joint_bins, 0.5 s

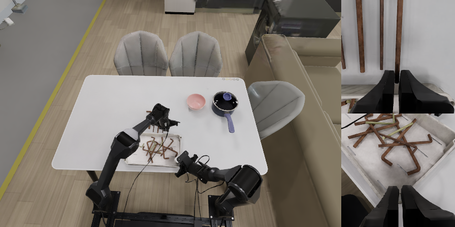R joints 46 86 -15 1 -21 -2, 203 -80 54, 48 50 -72, 72 -69 0, 2. L joints -33 137 -117 -3 69 -32, 414 7 44, 6 -9 -99, -1 -100 9, 5. Camera -140 -42 1045, 56 2 -83, 4 -100 0

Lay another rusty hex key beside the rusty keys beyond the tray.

128 128 128 128 128 128 8 127 130 136 129 117 128 0
